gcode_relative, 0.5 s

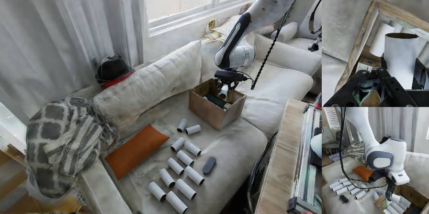R 460 -295 419, -7 6 -100, 98 16 -6, 43. Camera 275 543 1071, 47 -54 -70, -79 -61 -6

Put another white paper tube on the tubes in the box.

G91 G1 X13.9 Y3.3 Z-116.8 A-3.4 B2.4 C-14.5 S3.0
